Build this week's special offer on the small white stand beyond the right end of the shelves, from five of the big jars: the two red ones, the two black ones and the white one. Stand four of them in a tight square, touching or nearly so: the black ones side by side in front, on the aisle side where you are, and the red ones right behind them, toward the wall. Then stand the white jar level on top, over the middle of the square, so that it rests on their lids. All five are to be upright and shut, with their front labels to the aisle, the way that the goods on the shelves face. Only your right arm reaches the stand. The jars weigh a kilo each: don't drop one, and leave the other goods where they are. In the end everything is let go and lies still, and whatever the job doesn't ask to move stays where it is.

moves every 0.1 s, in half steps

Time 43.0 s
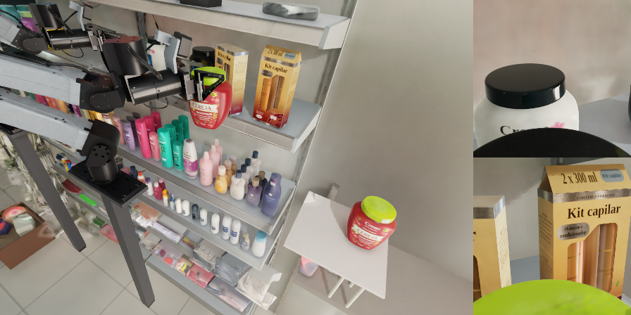C536 R490544398581490558558498419084 L399546482581496559559499419084

R568576461494498519490 L585530481498510508490
R570574457495500521490 L588530486498512508490
R569570456497502520490 L590530490498512508490
R572560452498504517490 L588528495498514508490
R574546448499506512490 L589528497498516508490
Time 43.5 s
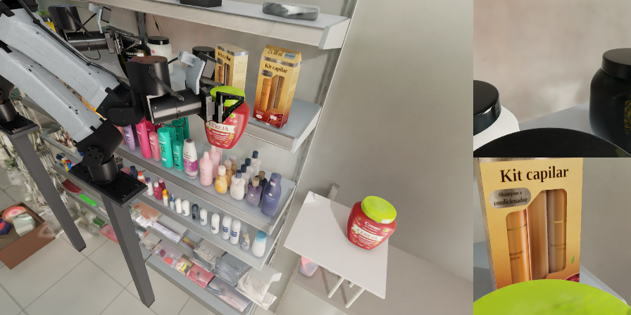C536 R503553389582496557557500418084 L415546480586496552552500414084

R577532445500506509490 L587528501498516508490
R583526444501508506490 L574530499498516508490
R584530445500508504490 L562522496498516505490
R583540448501508506490 L549522494498514505490
R583552451501510511490 L534546491496510509490
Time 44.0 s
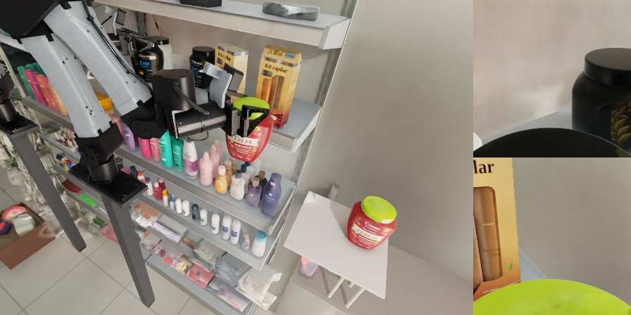C536 R516554380583495556556499417084 L425547481588498547547500411084

R585560452501510511490 L519562490495508512490
R583560453502510508490 L508580489493506513490
R584566457502510508490 L510578493491504514490
R584572462502512508490 L509580495491504516490
R580576463500512509490 L510580497492502518490
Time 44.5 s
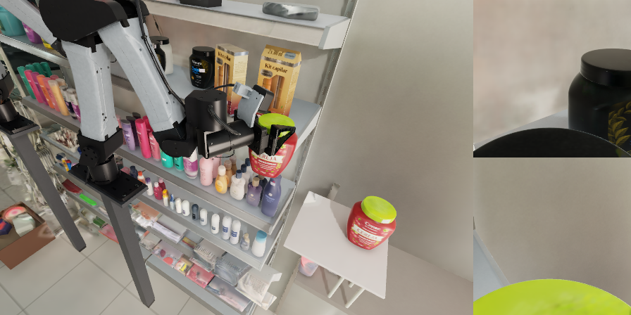C536 R533562374583496555555499417084 L427549481589497545545500411084

R579582469500512509490 L508576498492502518490
R579586473500512509490 L507570496492502515490
R576586477501512506490 L506566494492502515490
R576588481501512506490 L506564494491502514490
R576592484499512507490 L504564495491502514490
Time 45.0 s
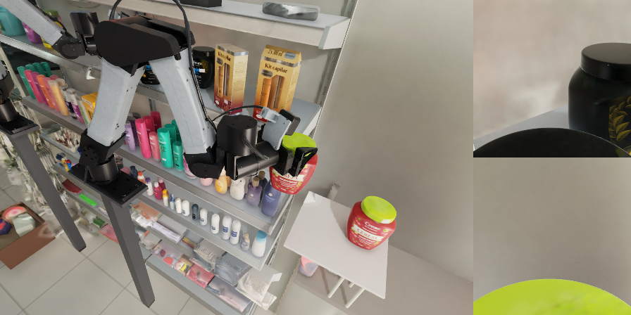C536 R547573371584496555555500416084 L427550481589498545545500411084

R573592488499512507490 L506564494492502515490
R570592491498512505490 L504558495493502513490
R571592493498512505490 L503554494493502513490
R569592492498512505490 L502554495493502513490
R570592494497512504490 L502552495493502513490
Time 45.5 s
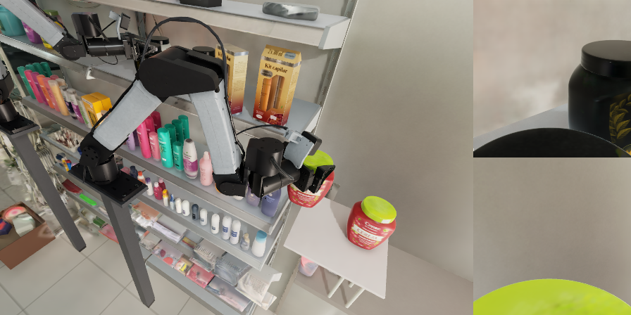C536 R561584372583496555555500417084 L427551481589497545545500411084

R571594496497512504490 L502552495493502513490
R569594497498514505490 L502550495495502512490
R568594504500514504490 L500548496495502512490
R565588506500512504490 L500548496495502512490
R558580507500512504490 L500546496495502512490
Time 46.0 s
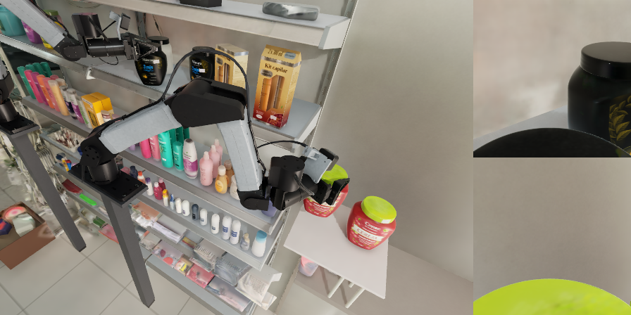C536 R575596374583495555555499417084 L427551481589497545545500411084

R546570505500512504490 L500546496495502512490
R538560502499512503490 L499546494494502515490
R532554501499514503490 L500546496494502515490
R529550498499514503490 L500546496495502512490
R524550498499512503490 L499544494495502512490
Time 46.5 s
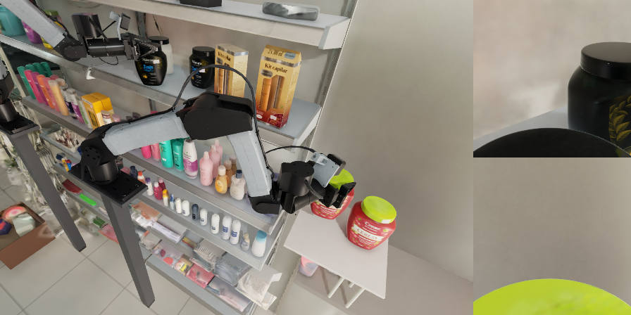C536 R582600377583495555555499416084 L427551481589496545545500411084

R521550498500512504490 L500546496495502512490
R515546494500512504490 L500544496495502512490
R513546495500512504490 L500544496495502512490
R514546497500512504490 L500544496495502512490
R517546498500512504490 L500544496495502512490
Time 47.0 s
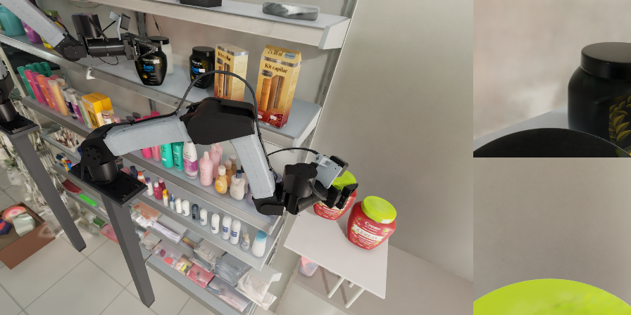C536 R585602378583495555555499416084 L427551481589496545545500411084

R514544497500512504490 L500546496496502514490
R511542494500512504490 L500546496494502515490
R507540492499512503490 L500544496495502512490
R506538490499512503490 L500544496495502512490
R506538490499512503490 L500544496493502513490
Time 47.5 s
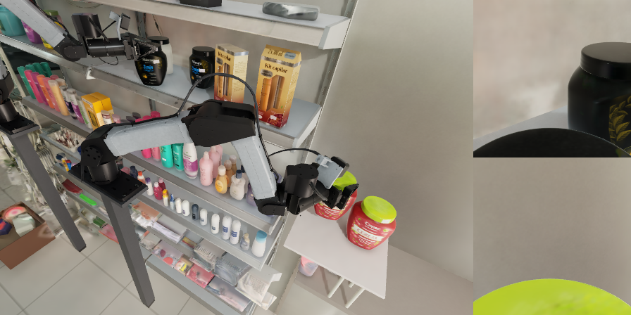C536 R586603378584495555555499416084 L427551481589496545545500411084

R506538490500512504490 L500546496494502515490
R502534492499510503490 L500544496495502512490
R502522495499508503490 L499538494497502511490
R501506497 L500542496495502512490
R500494500 L498544496495502512490
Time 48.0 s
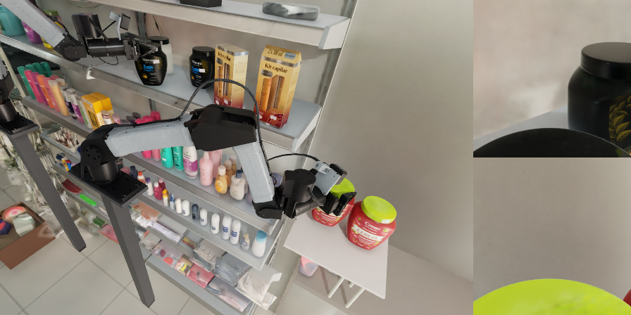C536 R586609377587497550550501413084 L427551481589496545545500411084

R498490501 L499544494495502512490
R498492501 L500544496495502512490
R498494501 L498544496495502512490
R498494501 L500544496495502512490
R498502501 L499516498498502505515
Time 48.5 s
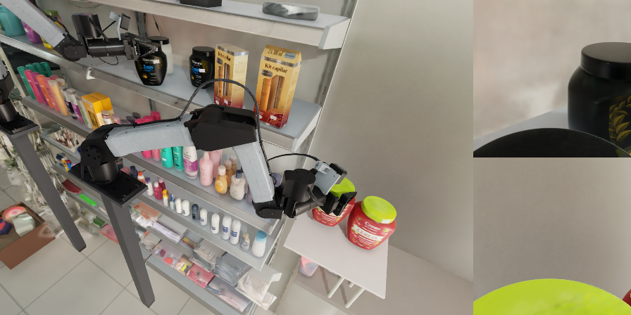C536 R586609377587497550550500413084 L427551481589497545545500411085

R498510501 L498492501501500502515
R498512501 L498490501500500500511
R498520501 L494474506503498496500
R498532501 L494474506503498494500
R498540501 L494474506503498494500
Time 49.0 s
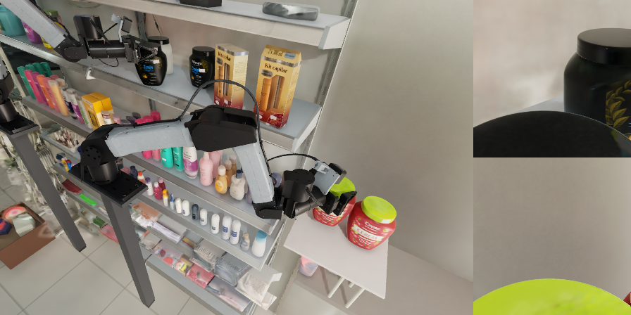C536 R586609377587496550550499413084 L428553480590500545545500410097

R499546503 L494472506503498494500
R496548502500498504490 L494472506503498494500
R495544503501498506490 L494474506503498494500
R495536503501498506490 L493474504503498494500
R495534503501498506490 L495474503503498494500
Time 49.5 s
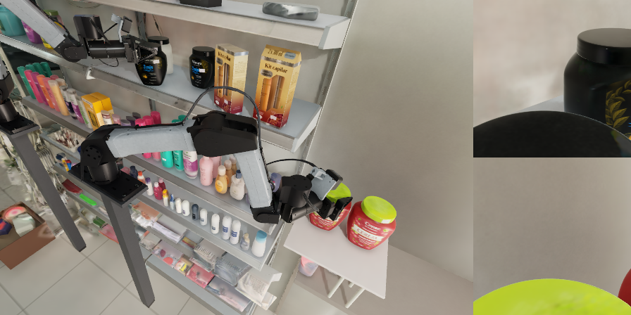C536 R585614377587497550550500413084 L428553480590500545545500410097

R494538501500498509490 L495476503502498495500
R492544502501498511490 L496480505
R490550503502498512490 L497486504
R488552504502498512490 L500494504
R488552504502498512490 L500496504
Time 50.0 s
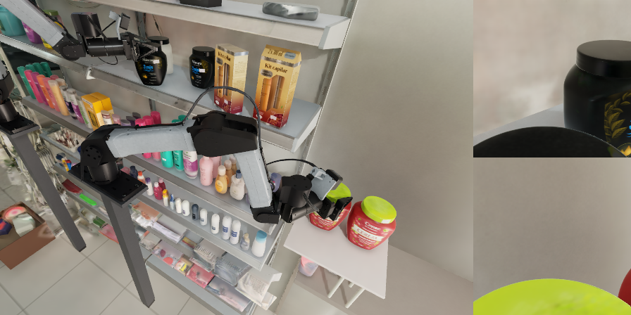C536 R585614377587497550550500413084 L427551480590497544545500410097

R488552504502498512490 L500496504
R490552503502498512490 L501496502
R488552504502498512490 L501496502
R488552504502498512490 L501496502
R489550501502498512490
R489548501500498513490
R489548501500498513490
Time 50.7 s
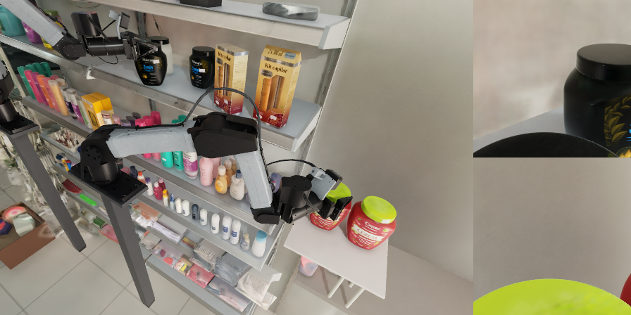C536 R586614377586496550550500414084 L428550480590497544545500410097

R489546501500500513490
R490544499502500512490
R488544499502500512490
R488544499502500512490
R491530496500500509515 L485498497
R493518492500500504515 L471496493
R495502491500500504511 L447496478499500503500
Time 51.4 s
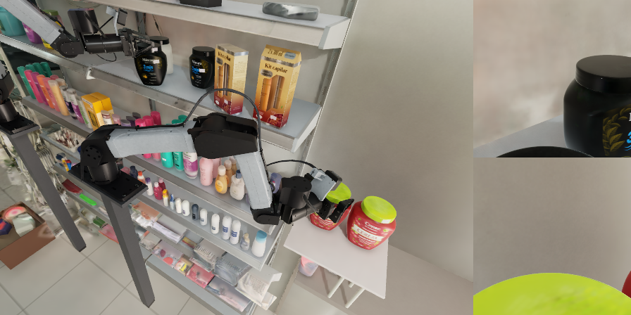C536 R585615377586497550550500414098 L426547479589495544544500410097

R498482492500500500500 L427514469498500508500
R499476494 L435516472497500506500
R494448489 L435516472
R488418486 L435530472496500509500
R484388484498500501500 L426536467495500512500
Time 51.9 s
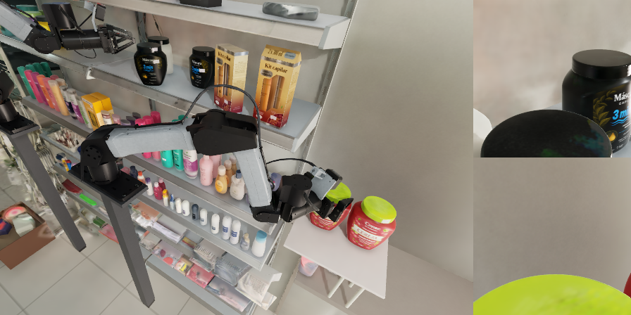C536 R585612378586499551551501414098 L412544473590496544544500410097

R488392482 L446532477496500509500
R469404469 L443530495496494509500
R447432456499502503500 L432538509493488513500
R431446449499502510500 L418538517493484513500
R426436451498502505500 L417524522496482509500
